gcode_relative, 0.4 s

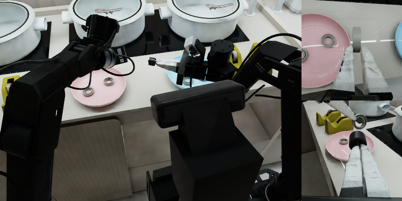R 402 -79 170, 52 85 0, 85 -52 0, 4. L 466 47 164, 71 -30 -64, -19 -95 24, 10. Camera -124 101 658, 61 -18 -77, -28 -96 0

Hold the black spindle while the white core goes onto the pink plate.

T1 G91 G1 X0.0 Y0.0 Z0.0 A0.0 B0.0 C0.0 S0.0
T2 G91 G1 X29.0 Y33.1 Z-18.0 A-6.6 B5.7 C12.9 S0.0
